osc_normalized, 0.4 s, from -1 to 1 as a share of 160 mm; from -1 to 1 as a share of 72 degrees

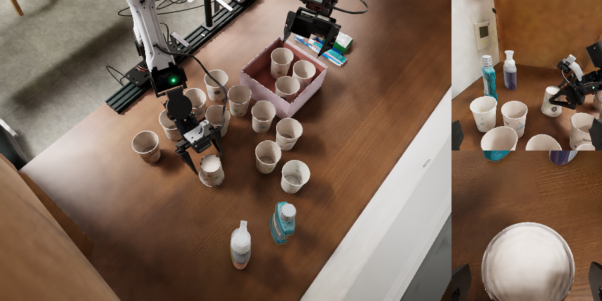R 383 -406 70, 77 -18 -62, -23 -97 0, 81. L 407 -68 250, 25 -97 -1, -97 -25 3, 91. Camera 665 -661 871, -30 35 -89, 76 65 0

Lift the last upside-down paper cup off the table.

[-0.001, 0.002, 0.001, -0.003, 0.004, 0.000, -0.68, 0.000, 0.000, 0.000, 0.000, 0.000, 0.000, -0.92]
